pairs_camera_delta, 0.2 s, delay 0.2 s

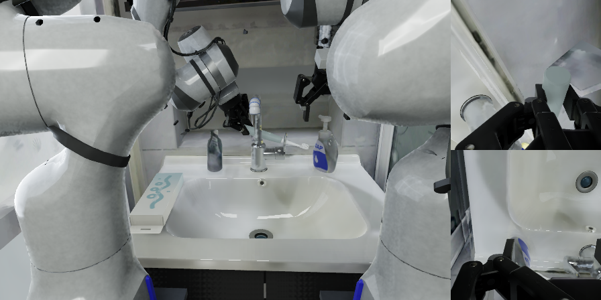R 230 -69 723, 4 87 50, -100 4 2, 89. L 66 -68 988, 45 63 63, 39 -77 50, 26. Camera 375, -5 -94 -34

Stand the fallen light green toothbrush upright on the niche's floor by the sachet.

R: position x=+0 y=+0 z=+0 | L: position x=-14 y=-2 z=-15 rotation rx=-0.2 ry=-1.1 rz=+1.2 grip=-26
